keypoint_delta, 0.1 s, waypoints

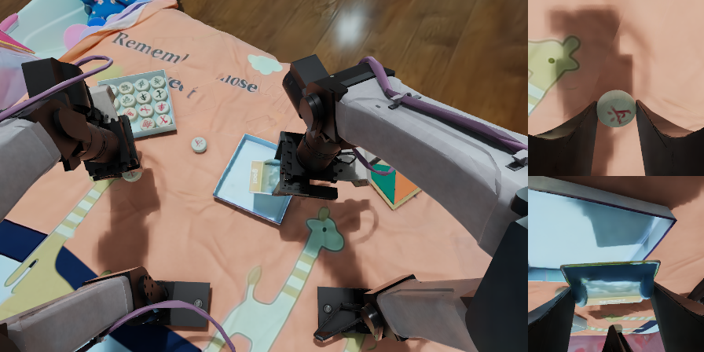R 23 501 185, -16 99 -6, -6 -7 -100, 70. L -282 512 208, -11 94 34, 96 1 29, 36. Camera 601, -2 94 35, 100 2 0

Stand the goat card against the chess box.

R506468500492494509493505520 L476498529496494513508495520
